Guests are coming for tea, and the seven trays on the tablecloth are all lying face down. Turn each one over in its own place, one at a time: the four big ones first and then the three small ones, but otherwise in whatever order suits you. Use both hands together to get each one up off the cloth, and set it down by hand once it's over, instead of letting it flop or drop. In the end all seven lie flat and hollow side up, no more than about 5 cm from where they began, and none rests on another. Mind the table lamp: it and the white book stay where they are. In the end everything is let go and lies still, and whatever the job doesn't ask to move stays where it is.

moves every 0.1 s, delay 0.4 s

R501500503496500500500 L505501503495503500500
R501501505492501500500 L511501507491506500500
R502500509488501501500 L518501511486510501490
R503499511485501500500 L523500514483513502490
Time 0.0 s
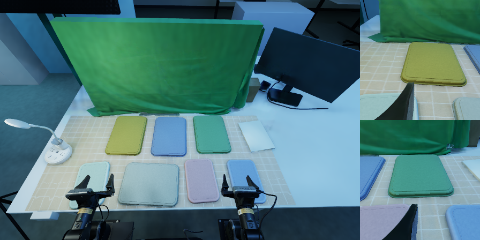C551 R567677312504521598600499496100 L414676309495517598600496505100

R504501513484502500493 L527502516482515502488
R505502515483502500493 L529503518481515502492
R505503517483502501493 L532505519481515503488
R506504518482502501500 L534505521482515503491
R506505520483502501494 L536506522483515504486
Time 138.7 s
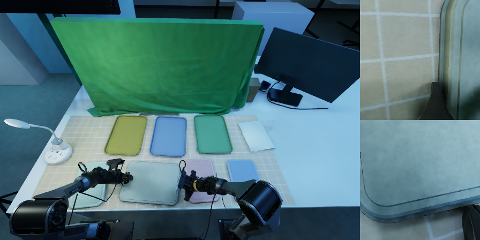C551 R506718313448582523529492595000 L432716320528592528596471498052

R496503502 L515500490495504496500
R496503503 L515499490496504495500
R497503502 L515500490495504495500
R497503502 L515500490495504496500
R496503502 L515499490495504496500
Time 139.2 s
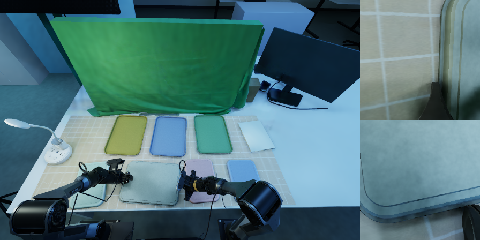C551 R506718313448582523529492595000 L432716320528592528596471498052

R496503503 L515500490495504495500
R497503503 L515500490495504495500
R497503503 L516493489496504496500
R496503502 L517487489496504495500
R496503502 L517479490496504495500
R496503502 L517473492497504494500
R496503502 L518465494498504494500
R496503502 L518460495499504493500
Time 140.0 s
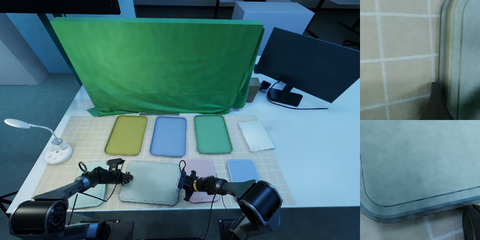C551 R506718313448582523529492595000 L432714320528592529596472498052

R495503502 L519457493498504493500
R495503501 L520456490497504493500
R495503501 L518469489496503494500
R495503501 L520470488495503494500
R495502501 L522467487495503494500
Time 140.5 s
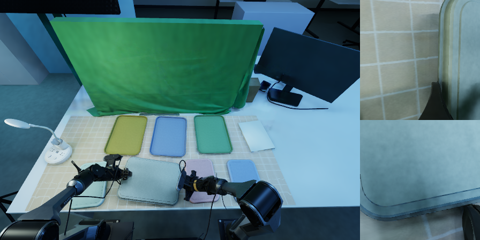C551 R506718313448582523530491595000 L433701321531589533595469495052

R495501501 L526461486495504493493
R494500501 L528460484495504493493
R494499501 L531462483495504493492
R493498501 L533464482494503493495
R492497501 L534466481494503493493
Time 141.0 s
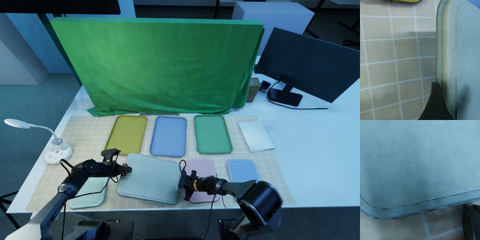C551 R506718313449583524531492595000 L437685321535587533593465493049

R492496501501497503500 L535468480493503493494
R491496501502496504500 L536472480493503493493
R491496501503495505500 L536476481492503493495
R490495501503495506500 L534481482492503494494
R490495501504495506500 L533484484492502495495
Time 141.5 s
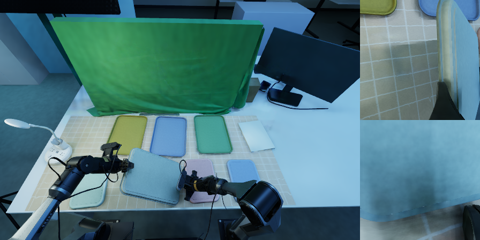C551 R507719313450584523531492595000 L447668319541584535591460490038

R489495501504495507500 L532486486492502496494
R489495501504495507500 L530486489493501497495
R489494501503495507500 L529490493494501498495
R489494502503496507500 L528492496495500499500
R489494502503496507500 L528494497495500500495
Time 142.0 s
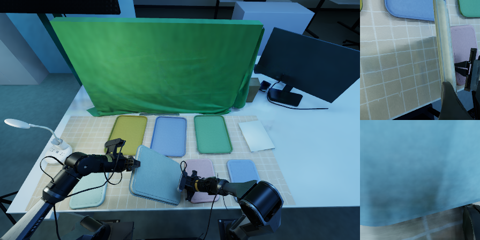C551 R508719313448582525526487596000 L458654314550580533587451488028

R489494502504496507500 L529495497496500500500
R490493502504496507500 L528497498497499500495
R490493502504496507500 L527499499
R490493502503497507500 L520502501
R490494503502497506500 L518504502499498500500
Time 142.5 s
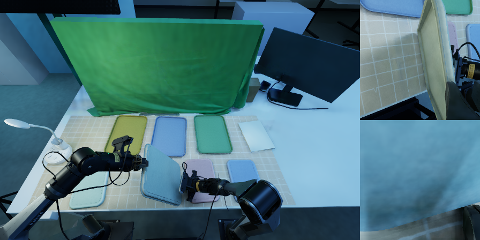C551 R507719313444579526522484596000 L469647312554579530584447489020

R490493503502498506500 L518505503
R490493502502498506500 L518505503
R490493502503498506500 L517506504499498501495
R491494502503498506500 L515507503499498501495
R493495502502498504500 L514508503
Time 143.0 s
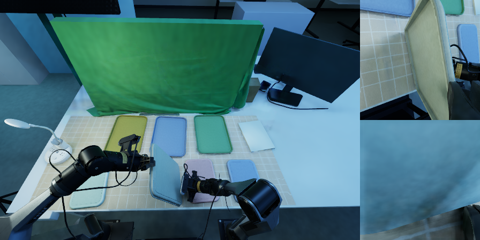C551 R507718313441577526519482596000 L476644311555578531583445491017

R496496502502498503500 L514509503
R498497502 L511511503498499503500
R499498502 L508512505498498503500
L505512507499496503500
R502502501 L504513506499497504500
